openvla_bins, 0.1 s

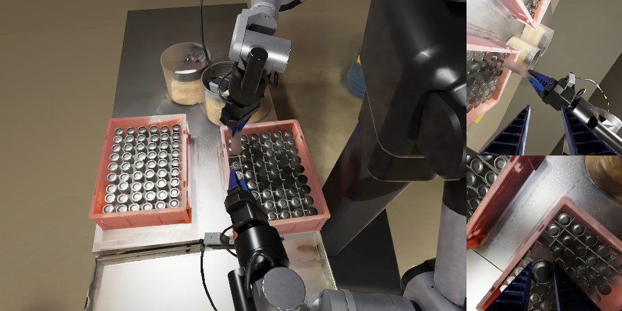R 7 -71 834, -22 49 85, 68 -55 49, 30. L 9 52 662, -26 -65 71, -49 -54 -68, 44. Camera 860, 0 -57 -82

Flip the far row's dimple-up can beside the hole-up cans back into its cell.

128 125 126 114 133 129 0 128 126 130 128 128 128 111
